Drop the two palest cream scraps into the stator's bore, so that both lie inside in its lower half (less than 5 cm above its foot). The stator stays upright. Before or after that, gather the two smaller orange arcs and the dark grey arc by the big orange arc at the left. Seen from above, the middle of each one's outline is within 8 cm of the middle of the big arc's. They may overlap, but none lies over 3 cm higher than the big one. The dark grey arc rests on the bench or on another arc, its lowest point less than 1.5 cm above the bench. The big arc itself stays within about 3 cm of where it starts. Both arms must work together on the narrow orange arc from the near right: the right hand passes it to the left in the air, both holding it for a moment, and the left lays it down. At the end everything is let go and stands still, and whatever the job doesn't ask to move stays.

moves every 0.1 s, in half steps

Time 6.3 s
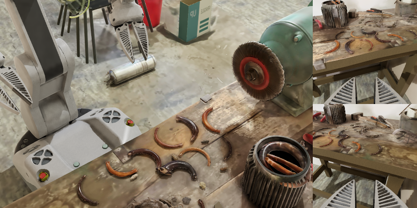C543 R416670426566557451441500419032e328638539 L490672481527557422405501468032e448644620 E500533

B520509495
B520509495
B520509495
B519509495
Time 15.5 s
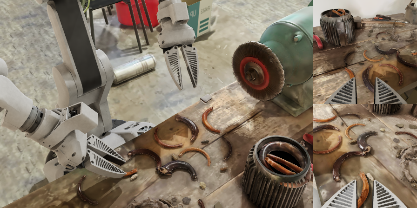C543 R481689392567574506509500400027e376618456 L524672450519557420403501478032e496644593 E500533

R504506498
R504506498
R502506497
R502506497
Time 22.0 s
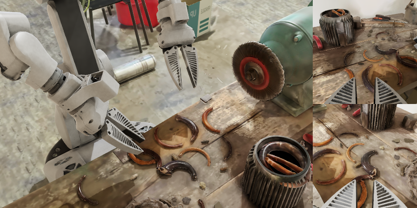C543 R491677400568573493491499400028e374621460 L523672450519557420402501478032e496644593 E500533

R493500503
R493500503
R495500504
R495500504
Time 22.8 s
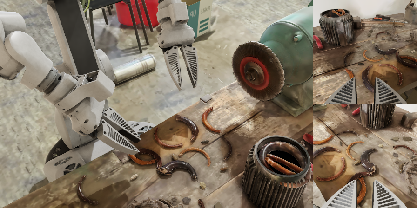C543 R489677400568573493491499400028e372621461 L523672450519557420402501478032e496644593 E500533

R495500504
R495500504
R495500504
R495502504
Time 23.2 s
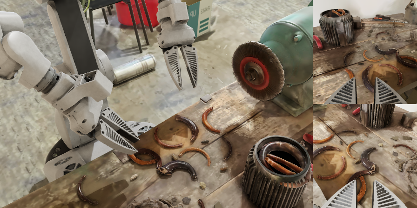C543 R488677400568573493491498400028e371620461 L523672450519557420402501478032e496644593 E500533

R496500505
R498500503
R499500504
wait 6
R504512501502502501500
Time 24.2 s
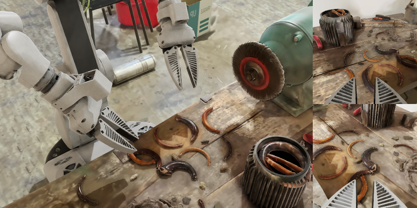C543 R487677401568573493491499400028e371621462 L523672450519557420402501478032e496644593 E500533

R510524500502504501500
R513530499500506500500
R508518496
R506522499500504503500
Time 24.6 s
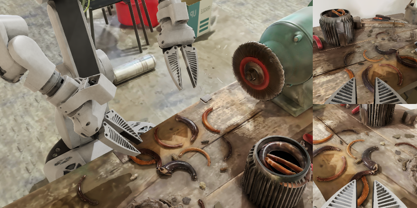C543 R489681402568573492489500401028e372623463 L523672450519557420402501478032e496644593 E500533

R505530496500506503500
R511530495499508502500
R508524496
R506526502502504501500
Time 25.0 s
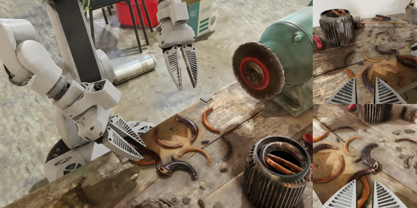C543 R491685401567574490485500401028e375625465 L523672450519557420402501478032e496644593 E500533

R505530496499506502500
R508534499499506502500
R506528502
R504518498
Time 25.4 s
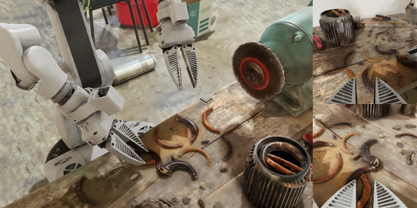C543 R492690402566574488482500402028e376627466 L523672450519557420402501478032e496644593 E500533

R502514497
R504510495
R502508494
R501506496
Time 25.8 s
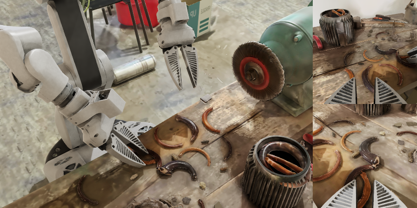C543 R492692402566574488482501402028e377628467 L523672450519557420402501478032e496644593 E500533

R501504496
R501506496
R501508496
R500508497
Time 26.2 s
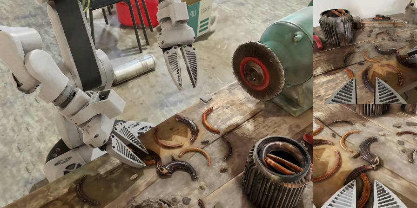C543 R493692401566574488482500402028e377628467 L523672450519557420402501478032e496644593 E500533

R500508497
R500508497499500502495
R500508497499500502495
R498508499499500502494
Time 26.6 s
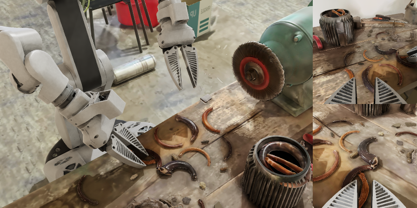C543 R493692401566574488482500402023e377628467 L523672450519557420402501478032e496644593 E500533

R499508502500500500494
R500508503502500501494
R499506504502500501494
R498506503502500501494
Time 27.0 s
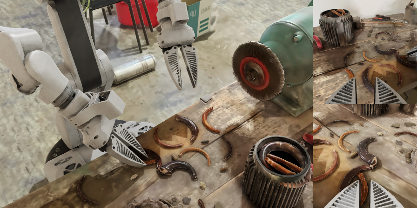C543 R493692400566574487482500402015e377628467 L523672450519557420402501478032e496644593 E500533

R498506503502500501494
R499506504502500501495
R499506504502500501495
R499506504502500501495
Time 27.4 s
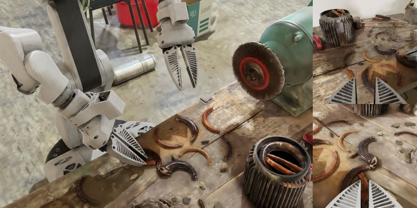C543 R492692400566574487482500402010e377628467 L523672450519557420402501478032e496644593 E500533

R499506504502500501495
R499506504502500501507
R494496505
R491486506
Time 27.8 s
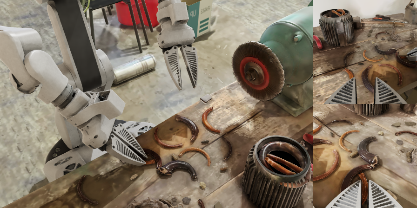C543 R492692401566574488482500402010e377628466 L523672450519557420402501478032e496644593 E500533

R496468499500498497500
R501458496499496494500
R506454492497494493500
R509452487497494493500
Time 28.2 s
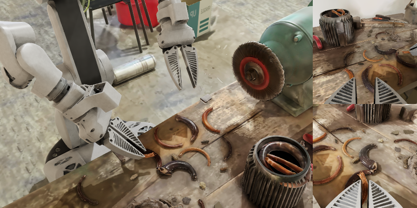C543 R492685401569572490485501401010e375626465 L523672450519557420402501478032e496644593 E500533

R512454484497494493500
R511460481497496493500
R506472485
R505480489
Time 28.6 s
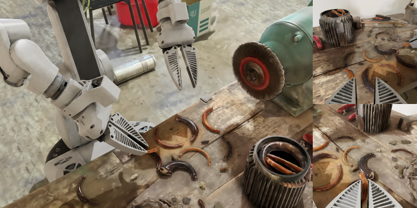C543 R493679399571570491487500401010e375624463 L523672450519557420402501478032e496644593 E500533

R503486492
R502492494
R501496496
R501496496
R500496497
R501496498
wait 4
L494498491e504500495
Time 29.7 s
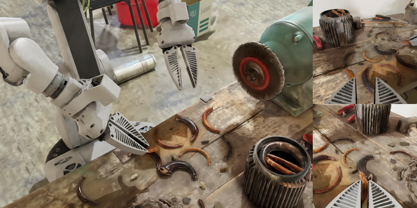C543 R494677398571570491487500401010e375624462 L523672450519557420403501478032e496644592 E500533

L476496468496504502500e512502479
L453492439495508504500e525504459
L437486417495510504500e537506435
L423482405496512505500e544502418
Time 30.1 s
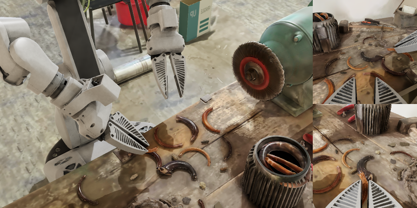C543 R494677398571570491487500401010e375624462 L511671437512555417401497484032e501644583 E500533

L419486404498514503500e551496409
L418488411500514500500e554488405
L426492422504512498500e555480404
L438496435506512495500e552474404
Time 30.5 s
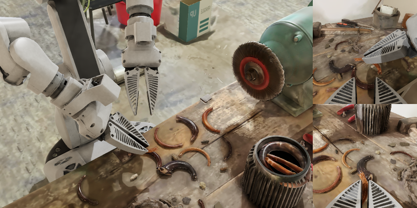C543 R494677398571570491487500401010e375624462 L492671422503557418400496494032e510642565 E500533

L458500450507510493500e547470415
L471504464509506491500e538472431
L486504475506504492500e530476448
L495500484504502495500e519484470
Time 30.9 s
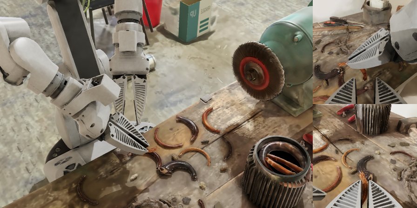C543 R494677398571570491487500401010e375624462 L486672416502562421400501498032e517637553 E500533

L503500492e509492487
hold
hold
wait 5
R499494504
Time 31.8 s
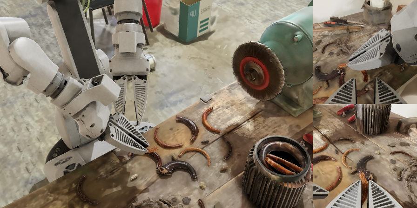C543 R494677398571569491487500401010e375624462 L486672415502562422400501498032e518636551 E500533

R500490510
R499490514
R497494515
R498496513 Le517492497
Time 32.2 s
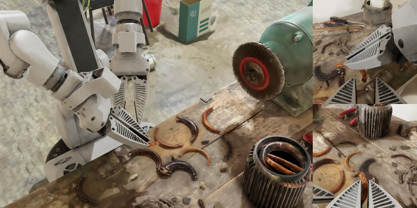C543 R495674400572569490487500401010e375623462 L486672415502562422400501499032e518636551 E500533

R496498512 Le520492497
R497500508 L508498499
R497500508
R499500509
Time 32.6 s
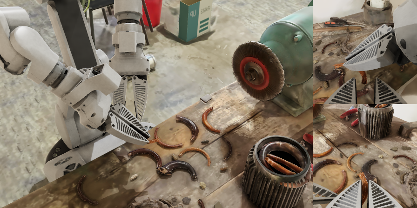C543 R495673401572569490487500401010e374623463 L486672415502562422400501498032e520636551 E500533

R497500510
R497500510
R497500508
R497500508 Le514494498
